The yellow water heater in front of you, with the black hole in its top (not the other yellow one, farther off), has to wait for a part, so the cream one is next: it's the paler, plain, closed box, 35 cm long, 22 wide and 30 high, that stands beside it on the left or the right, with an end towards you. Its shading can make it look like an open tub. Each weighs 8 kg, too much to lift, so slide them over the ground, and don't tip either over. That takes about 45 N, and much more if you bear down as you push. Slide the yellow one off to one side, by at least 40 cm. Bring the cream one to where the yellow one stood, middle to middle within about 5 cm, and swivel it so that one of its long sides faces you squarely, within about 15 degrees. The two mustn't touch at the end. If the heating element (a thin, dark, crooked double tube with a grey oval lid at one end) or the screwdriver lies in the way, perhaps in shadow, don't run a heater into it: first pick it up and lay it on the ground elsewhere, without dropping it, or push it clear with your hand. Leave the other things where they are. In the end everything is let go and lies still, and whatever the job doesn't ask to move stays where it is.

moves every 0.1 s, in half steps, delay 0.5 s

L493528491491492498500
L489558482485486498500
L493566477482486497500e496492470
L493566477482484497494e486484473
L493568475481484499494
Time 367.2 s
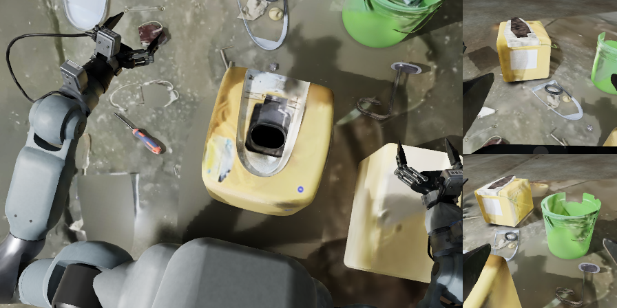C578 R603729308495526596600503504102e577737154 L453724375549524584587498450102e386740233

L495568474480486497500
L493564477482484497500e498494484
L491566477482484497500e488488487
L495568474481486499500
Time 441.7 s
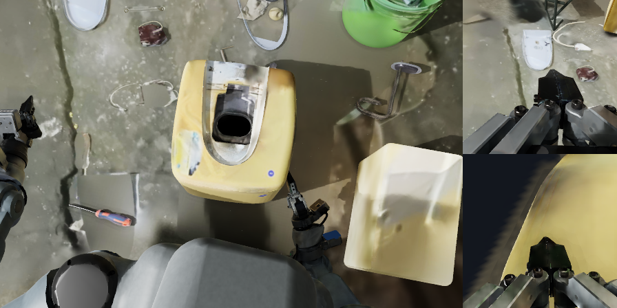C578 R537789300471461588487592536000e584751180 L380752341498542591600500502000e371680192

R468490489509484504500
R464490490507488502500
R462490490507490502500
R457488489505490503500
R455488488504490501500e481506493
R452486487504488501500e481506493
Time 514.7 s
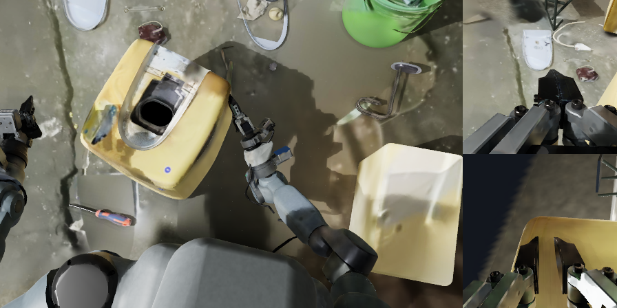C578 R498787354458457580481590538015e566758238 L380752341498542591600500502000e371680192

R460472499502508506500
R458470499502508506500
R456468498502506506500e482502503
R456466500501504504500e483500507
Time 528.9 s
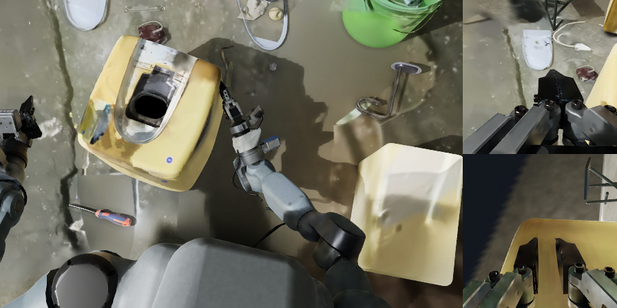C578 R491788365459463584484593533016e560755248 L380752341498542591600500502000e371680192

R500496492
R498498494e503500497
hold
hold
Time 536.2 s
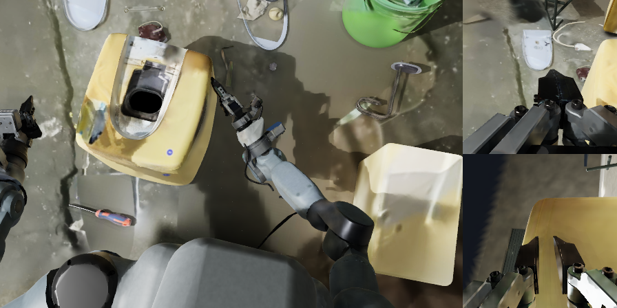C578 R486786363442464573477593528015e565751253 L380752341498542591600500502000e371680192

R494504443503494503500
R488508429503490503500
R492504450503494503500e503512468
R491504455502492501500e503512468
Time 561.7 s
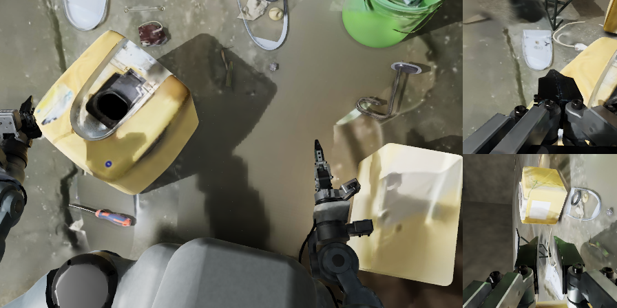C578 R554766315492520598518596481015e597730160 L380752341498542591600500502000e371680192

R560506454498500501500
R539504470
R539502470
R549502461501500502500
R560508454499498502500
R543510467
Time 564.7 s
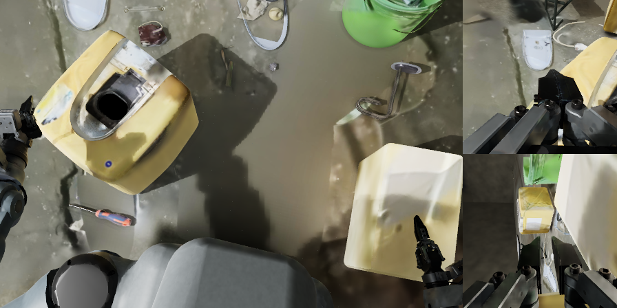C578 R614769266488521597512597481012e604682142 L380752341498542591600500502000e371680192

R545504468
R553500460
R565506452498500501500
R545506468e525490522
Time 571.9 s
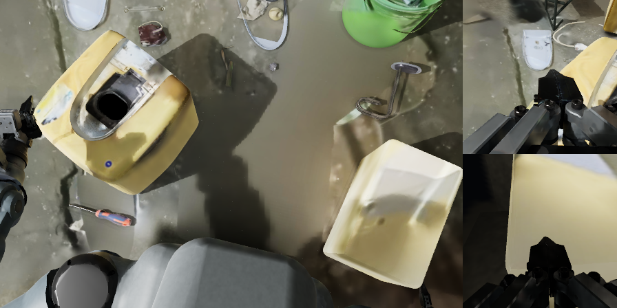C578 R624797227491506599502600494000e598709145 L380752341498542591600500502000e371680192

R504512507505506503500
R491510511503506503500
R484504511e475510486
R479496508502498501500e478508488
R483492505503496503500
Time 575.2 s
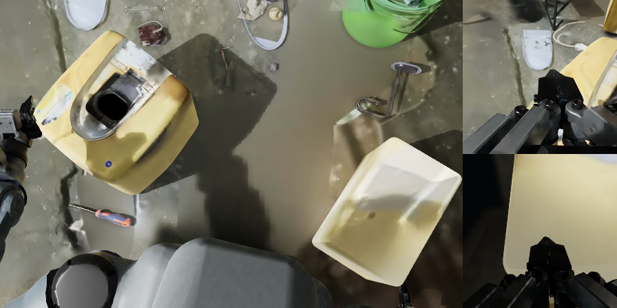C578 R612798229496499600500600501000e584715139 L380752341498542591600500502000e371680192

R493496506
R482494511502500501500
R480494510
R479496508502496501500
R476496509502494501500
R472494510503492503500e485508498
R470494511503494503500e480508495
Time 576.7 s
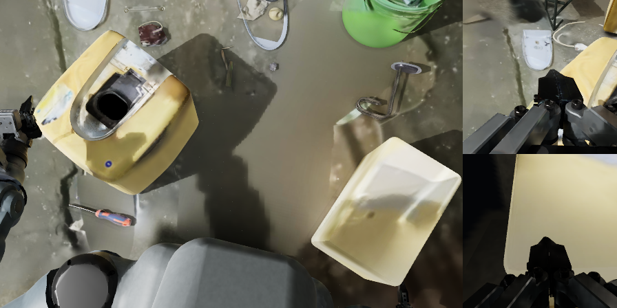C578 R610797230498499600501600501000e580715138 L380752341498542591600500502000e371680192

R450494514e459502487
R448492515501496502500
R448492515499496502500
R449492517
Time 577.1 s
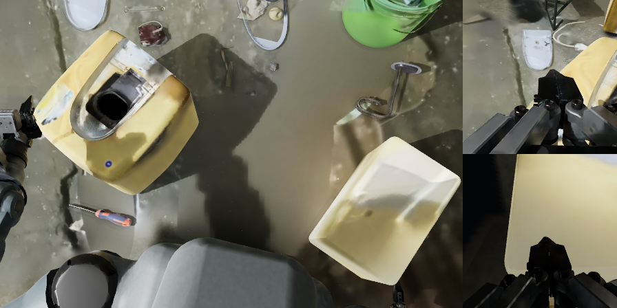C578 R608797230501499600501600501000e577715136 L380752341498542591600500502000e371680192

R449492517499496504500
R449492517499494502500
R449492517499490502500
R449492517499490504500
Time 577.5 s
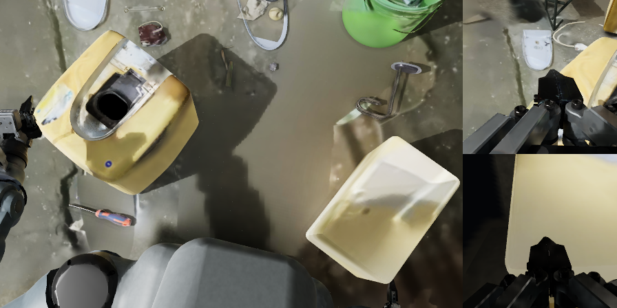C578 R604797230504500600501600500000e571714134 L380752341498542591600500502000e371680192

R449492517499490504500
R449492517499490502500
R451492516501490502500
R462494511501492504500e484500496
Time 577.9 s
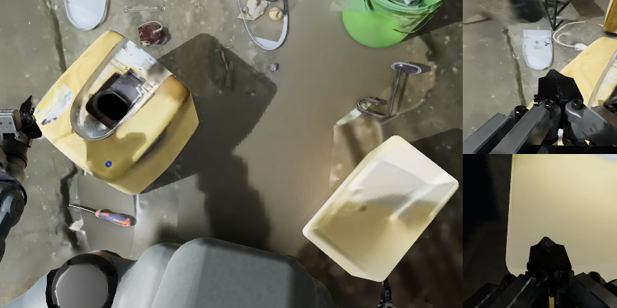C578 R600797231505503600501600497000e569712132 L380752341498542591600500502000e371680192

R473498506501496504500e484502496
R480500504501496502500
R484502502498498501500
R489506499
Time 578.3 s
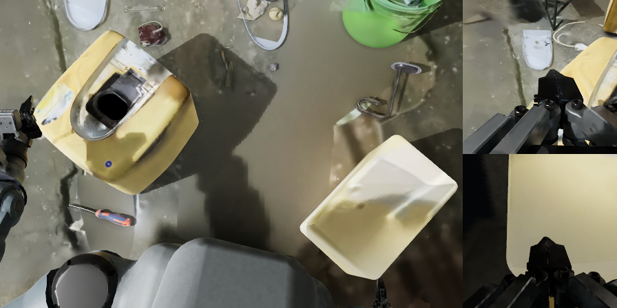C578 R596797232503506600501600494000e568710131 L380752341498542591600500502000e371680192

R491506496
R491506498
R494504500
R494502502
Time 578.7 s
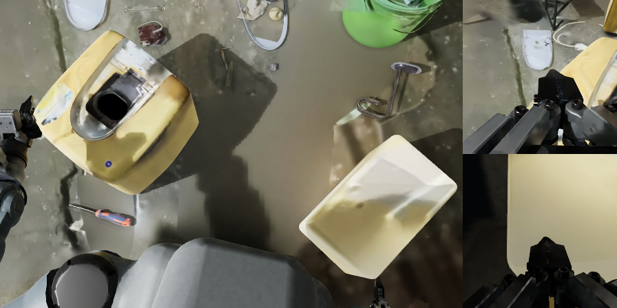C578 R595797232503506600500600494000e567710131 L380752341498542591600500502000e371680192

R494502502
R494502502
R494502502
R494502502
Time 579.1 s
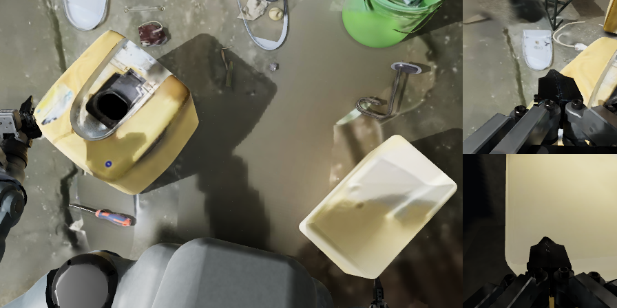C578 R595797232502507600500600493000e567710131 L380752341498542591600500502000e371680192

R494502502
R494502502
R494502502
R494502502
R494502502
R494502502
R524500505504504499500
R555500511510508497500
R576496511512512497500
R574498527512512497500
R565498539513512496500
R562494549513512496500
R560494549513512496500
R558496550513510496500
R558496550513512496500
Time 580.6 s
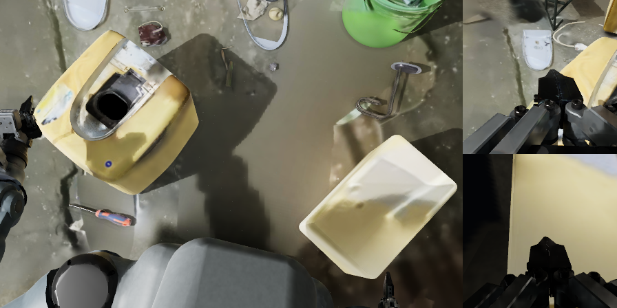C578 R604797234507501600501600499000e568716134 L380752341498542591600500502000e371680192

R558496550512512497500
R558496550512512497500
R557496548513512496500
R558496550514512498500
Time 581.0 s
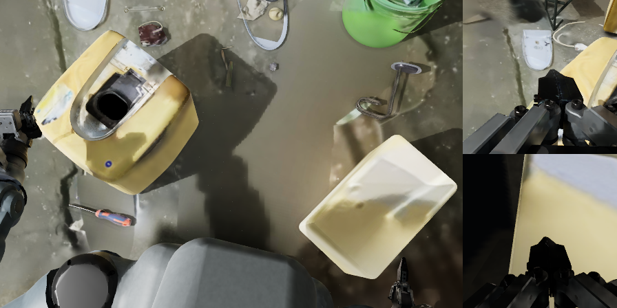C578 R615797244513492599503600508000e570725140 L380752341498542591600500502000e371680192

R558498550514514498500
R556496549514514498500e497552561
R554498549514512498500
R557496548513512496500
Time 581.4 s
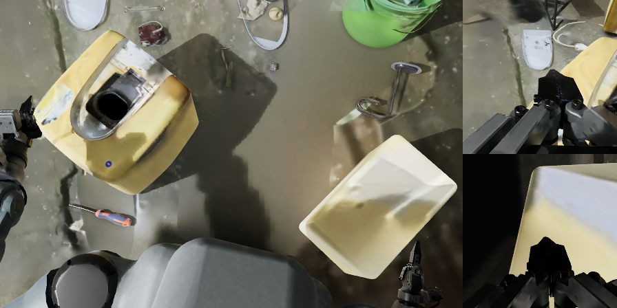C578 R625796255519483597506599516000e571735149 L380752341498542591600500502000e371680192

R558496550513512496500
R551498546512512499500
R542500538510510499500
R533500528508508500500
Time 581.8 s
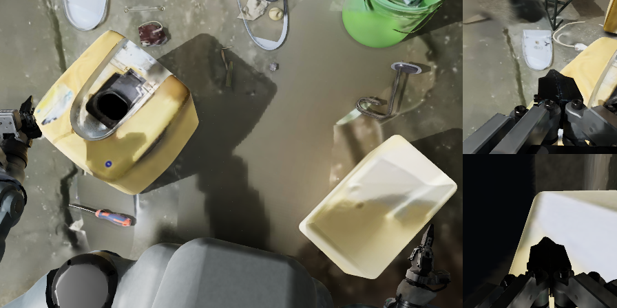C578 R636796266526474593509597524000e573744160 L380752341498542591600500502000e371680192

R527502521506508498500
R521502517506506498500
R518502513504506501500
R512502507
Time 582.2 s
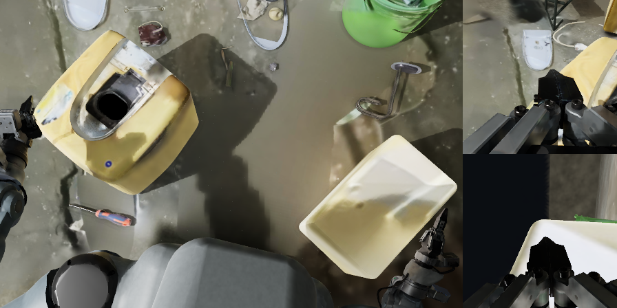C578 R646795276532465588513594532000e575752174 L380752341498542591600500502000e371680192

R503502503500502500500
R497504503500500500500
R491504505500498500500e490506507
R494502502e489506505
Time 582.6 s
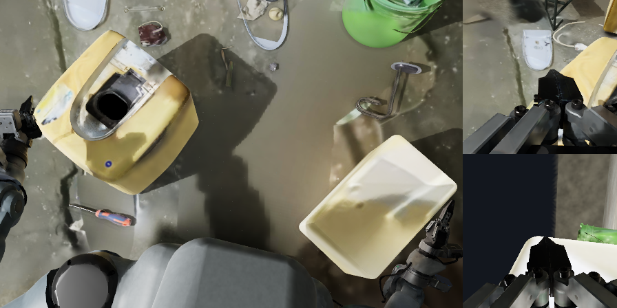C578 R650795281535461585516592536000e577755182 L380752341498542591600500502000e371680192

R501500498
R496500501501500502500
R496502501
hold
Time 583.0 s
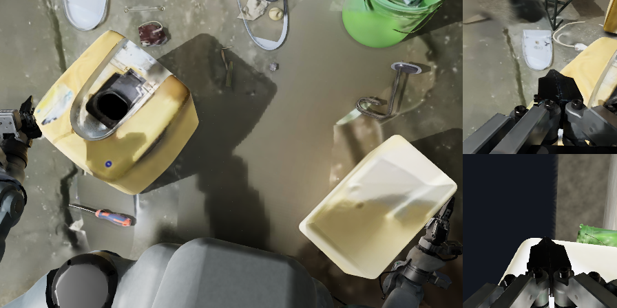C578 R650795283534461586515592536000e577755184 L380752341498542591600500502000e371680192

hold
hold
hold
R491496507502498499500
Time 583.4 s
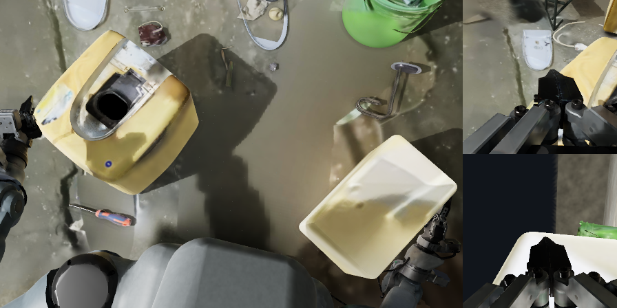C578 R649795284534461586515592536000e576756185 L380752341498542591600500502000e371680192

R484492517502494499500
R481492520502492499500
R477492521501492498500
R476492524501492498500
R474492524502492499500
R472492527502492499500
R468492528502490499500
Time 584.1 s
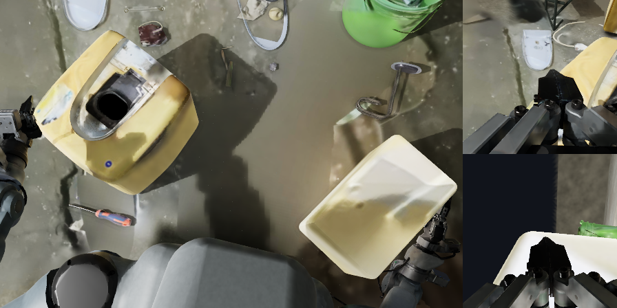C578 R649795284533461586514592536000e576756185 L380752341498542591600500502000e371680192

R467492528502490499500
R467492528504490499500
R467492528504490499500
R467494528501490498500
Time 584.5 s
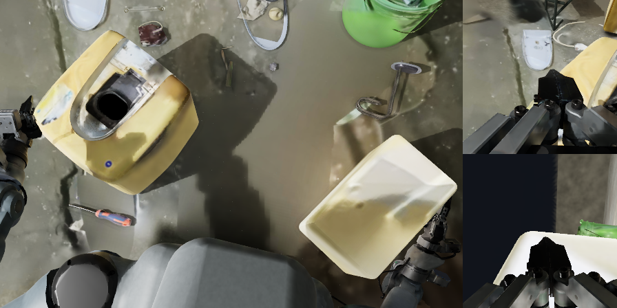C578 R649795284533461586515592536000e577756185 L380752341498542591600500502000e371680192

R467494530501488498500
R468494532502488499500
R466496535500488500500
R468496534499488498500
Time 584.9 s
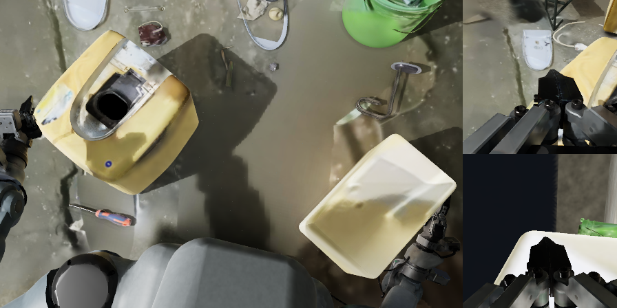C578 R648795285532461586514592537000e577756185 L380752341498542591600500502000e371680192

R467496537501486498500
R467496537502486499500
R467496538500488500500
R467498537499488498500
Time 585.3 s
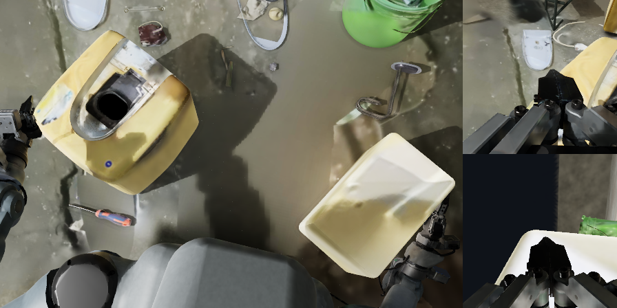C578 R647794286531460586514592537000e577756186 L380752341498542591600500502000e371680192

R465498539499486498500
R464498542500484500500
R500500500500500500500
R500500500500500500500
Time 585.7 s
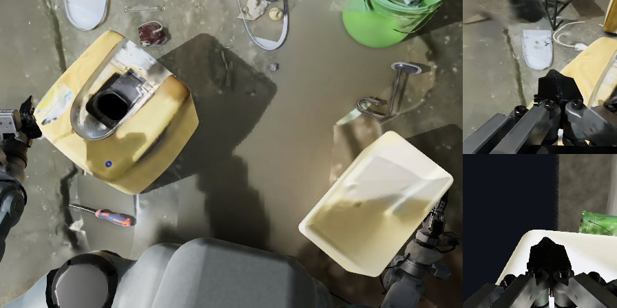C578 R646794288528460587512592538000e579756187 L380752341498542591600500502000e371680192

R500500492
R500500492
R501500496
hold
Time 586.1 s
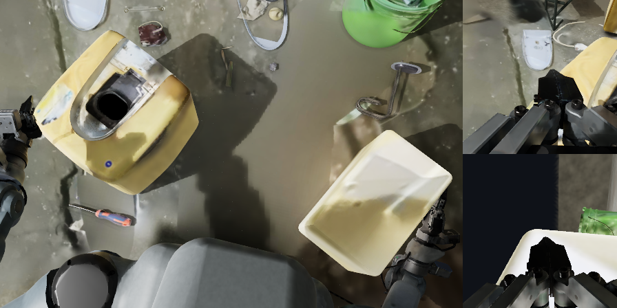C578 R646794290526460588512592538000e580756188 L380752341498542591600500502000e371680192

R503498497
R503498497
R509498493
R514498490
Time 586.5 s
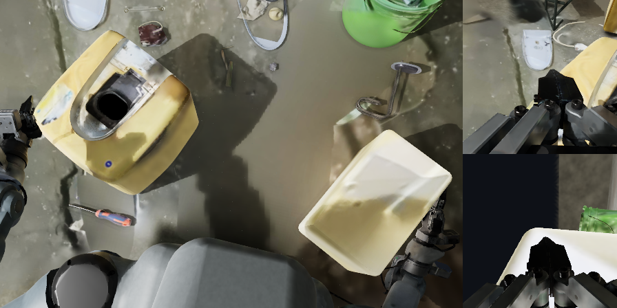C578 R645794289525460588511592538000e580756188 L380752341498542591600500502000e371680192

R515506494498502501500
R511512503496504501500
R501508510
R491500511
R482496516502496499500
R475494515502492499500
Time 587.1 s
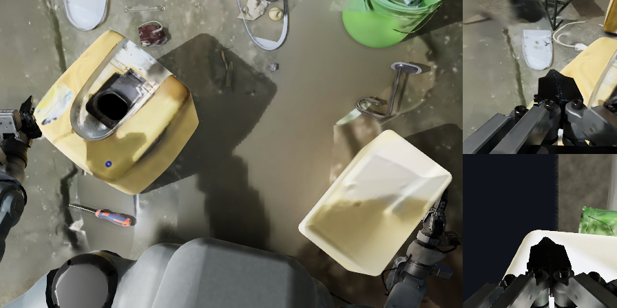C578 R646795288525460588511592538000e580755188 L380752341498542591600500502000e371680192

R472496518501492498500
R467494522501490498500
R465494523502490499500
R463494525502490499500
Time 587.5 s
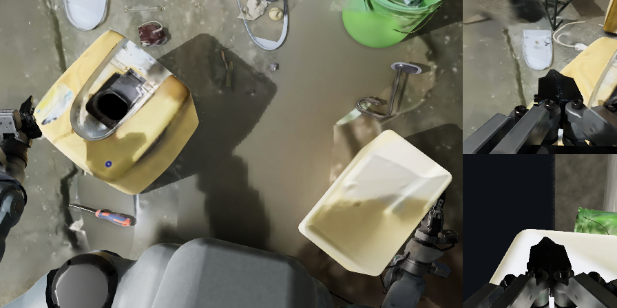C578 R646796290527462589511593536000e579756188 L380752341498542591600500502000e371680192

R462496526502490499500
R460496526502490499500
R460496526502488499500
R460496528502488499500
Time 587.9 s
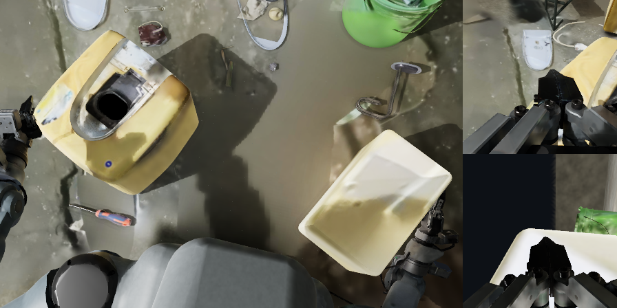C578 R646796290526462589511592536000e580756188 L380752341498542591600500502000e371680192

R461498530502488499500
R463498529500488500500
R463500529500488500500
R461500532499486498500
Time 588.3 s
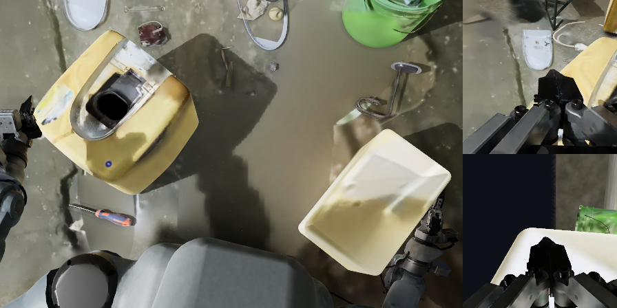C578 R645796290525462589511592537000e580756188 L380752341498542591600500502000e371680192

R462500534499486498500
R462500534500486500500
R462500534500486500500
R460500536499486498500
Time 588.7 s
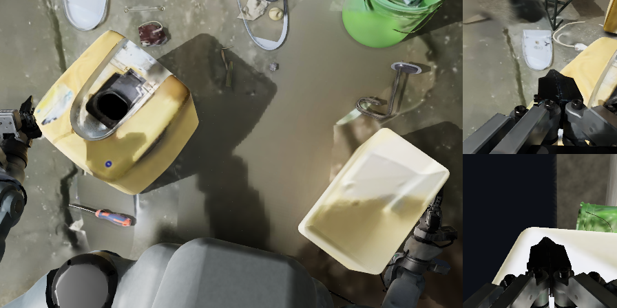C578 R644795292524461589510592538000e580756189 L380752341498542591600500502000e371680192

R460500536499486498500
R460502536500486500500
R500500500500500500500
R500500500500500500500
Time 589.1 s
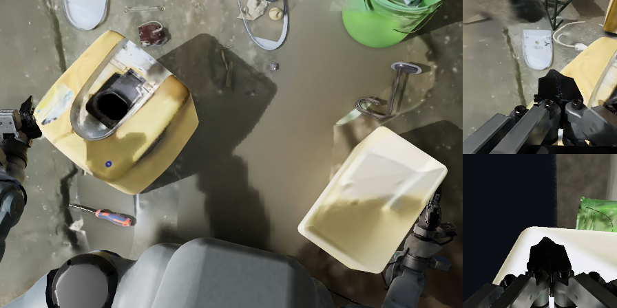C578 R643795294521461590508592538000e581756190 L380752341498542591600500502000e371680192

R500500494
R502500493
R503500495
R503498497
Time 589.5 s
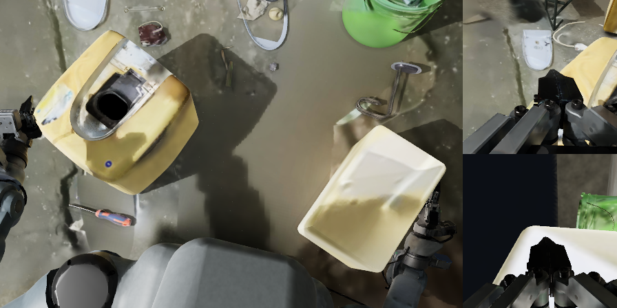C578 R642795295519461590508592538000e582756192 L380752341498542591600500502000e371680192

hold
R509498493500500500515
R514498490500500500515
R517484501503502497513
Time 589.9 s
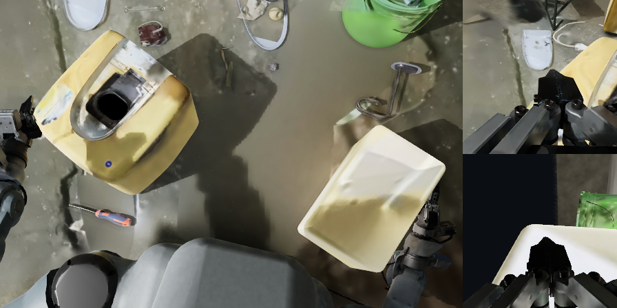C578 R641796295518461590507592538000e582756192 L380752341498542591600500502000e371680192

R516470514508504498500
R504474520508502498500
R492488517
R477498515500498500500
R470498517500494500500
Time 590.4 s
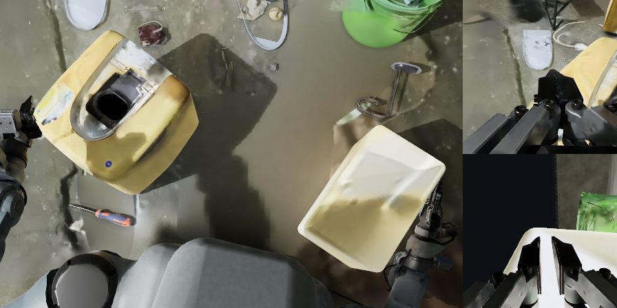C578 R643795294518461590507592539013e583755192 L380752341498542591600500502000e371680192

R468498518502492499500
R462500521502490499500
R460500522502490499500
R459500522500488500500
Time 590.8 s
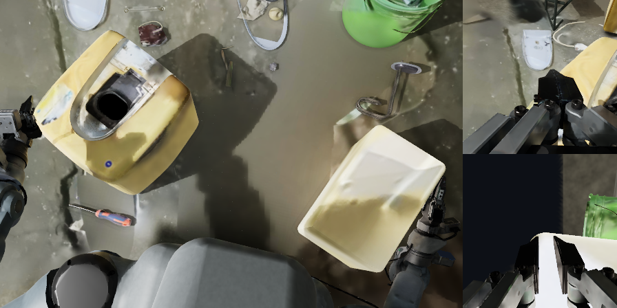C578 R643792296518458589509591541015e583756193 L380752341498542591600500502000e371680192

R459500522500488500500
R457500523500488500500
R457500523500490500500
R457502523499490498500
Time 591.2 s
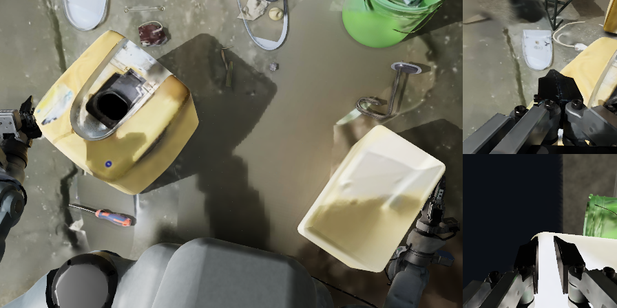C578 R643792296519457589509590542016e583756193 L380752341498542591600500502000e371680192

R459502522502488499500e506498507
R460502522502488499500e509498508
R459504524500488500500
R461504524498490501500
